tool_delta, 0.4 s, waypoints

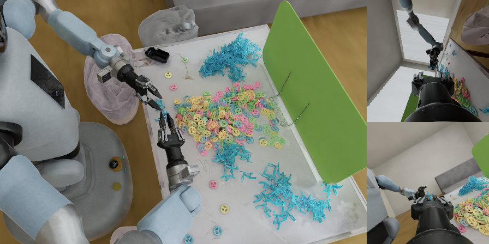R -64 822 460, -24 -10 97, 85 47 26, 22. L -82 817 501, 71 -2 -70, -11 98 -14, 63. Camera 1005, 0 89 46, 100 0 0

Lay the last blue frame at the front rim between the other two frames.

R486510487490487491488 L473513466489499489499
